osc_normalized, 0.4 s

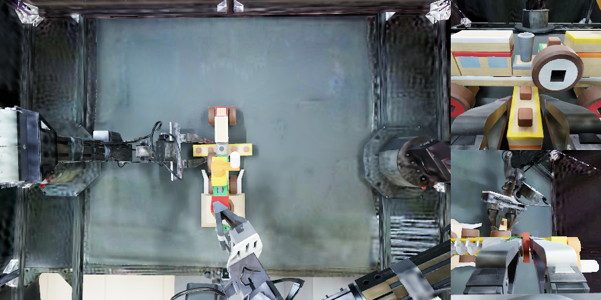R -98 19 236, 65 52 -55, 64 1 77, 6. L 27 58 35, 4 -97 -25, -100 -4 0, 31. Camera -1 1 700, 4 2 -100, 1 -100 -2

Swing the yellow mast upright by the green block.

[-0.199, -0.001, -0.086, 0.002, -0.461, -0.011, 1.00, 0.000, 0.000, 0.000, 0.000, 0.000, 0.000, 1.00]
